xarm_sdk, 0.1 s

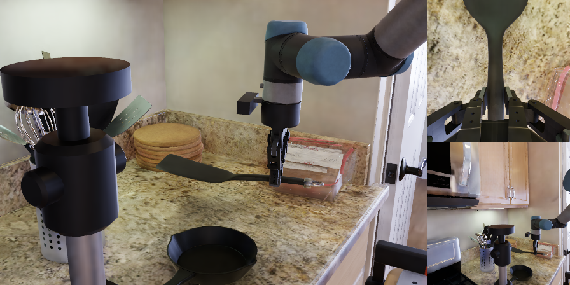R 539 -221 95, 2 2 -100, 30 -95 -2, 23. Camera 157 606 465, 51 -80 -32, -84 -54 0
arm.set_servo_cartesian([538.7, -221.1, 95.0, -179.0, -1.2, 17.3])
arm.set_gripper_position(232)

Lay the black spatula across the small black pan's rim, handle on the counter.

arm.set_servo_cartesian([538.8, -220.8, 92.9, -178.9, -1.3, 20.0])
arm.set_gripper_position(1)
